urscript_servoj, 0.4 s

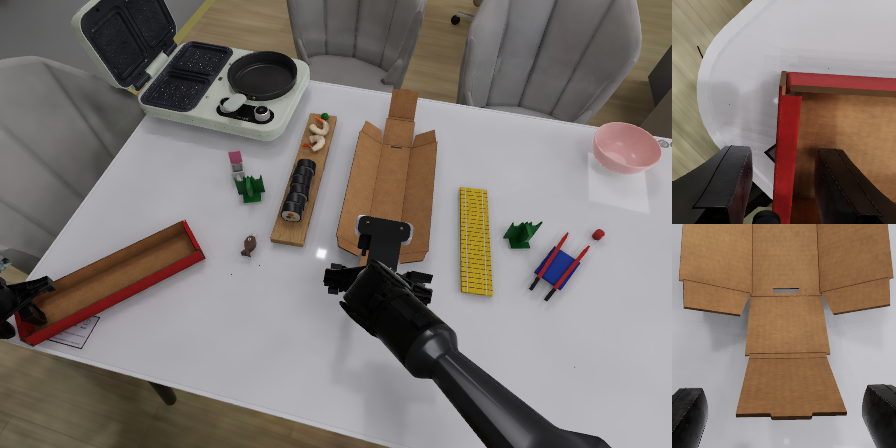R joints 46 117 -93 -32 48 62, 409 5 85, 53 3 -85, 4 -100 -1, 83. L joints 50 111 -68 -4 52 6, 224 557 26, 1 0 -100, 72 -70 0, 29. Camera 105 -3 695, 54 12 -83, 22 -97 0
servoj([0.7977, 2.0439, -1.6171, -0.5657, 0.8444, 1.0750]) # right
rq_move(2) # right
servoj([0.8771, 1.9448, -1.1892, -0.0771, 0.9128, 0.1109]) # left
rq_move(167) # left

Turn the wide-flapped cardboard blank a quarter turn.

servoj([0.7740, 2.1189, -1.6219, -0.6160, 0.7779, 1.1211]) # right
rq_move(0) # right
servoj([0.8800, 1.8455, -1.1480, -0.0805, 0.8917, 0.1187]) # left
rq_move(163) # left
